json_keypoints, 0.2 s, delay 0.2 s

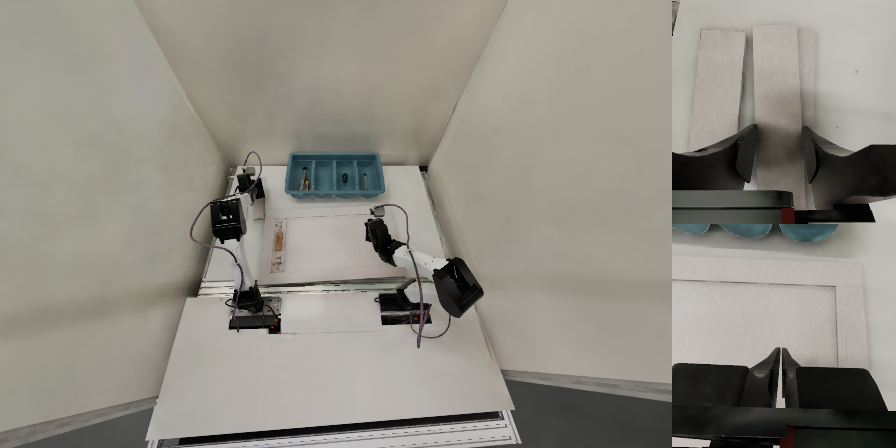R 309 -186 101, 87 4 -49, 5 -100 1, 3. L 592 395 24, 79 12 -60, 15 -99 0, 53. Camera -181 -1 968, 51 -3 -86, -3 -100 1
{"right": {"points": [204.5, -190.8, 159.6, 308.5, -173.9, 100.9, 309.7, -197.3, 101.1]}, "left": {"points": [497.0, 380.7, 96.1, 597.7, 359.0, 24.5, 586.5, 431.5, 24.4]}}

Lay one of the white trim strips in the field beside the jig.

{"right": {"points": [204.6, -191.0, 159.7, 308.5, -174.1, 101.1, 309.8, -197.1, 101.2]}, "left": {"points": [466.2, 371.6, 166.9, 572.4, 371.7, 108.7, 567.5, 403.3, 108.6]}}
